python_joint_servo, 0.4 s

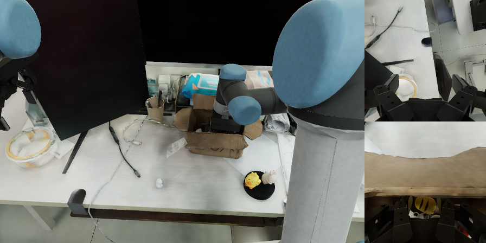R joints -175 -69 117 -134 -84 192, 481 -102 39, -9 9 -99, 13 99 8, 42. L joints -187 -115 111 -86 -90 99, 325 400 346, 0 1 -100, -96 27 0, 85. Camera -109 49 720, 72 -3 -69, -4 -100 0
right.servo_j([-3.055, -1.197, 2.036, -2.333, -1.473, 3.357])
right.gripper.move(0.042)
left.servo_j([-3.266, -2.006, 1.944, -1.508, -1.565, 1.722])
left.gripper.move(0.085)

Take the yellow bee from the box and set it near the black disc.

right.servo_j([-3.044, -1.196, 2.091, -2.495, -1.496, 3.365])
